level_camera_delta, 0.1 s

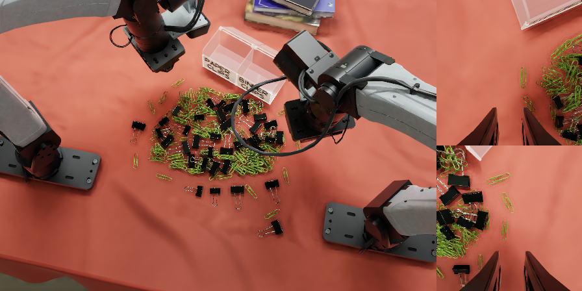R 162 774 330, -2 99 15, 97 -2 23, 24. L -100 777 467, 10 99 9, 58 1 -81, 24. Camera 852, 0 93 36, 100 0 0

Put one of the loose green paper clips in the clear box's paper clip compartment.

R492518493498504501499 L509516492498502499499
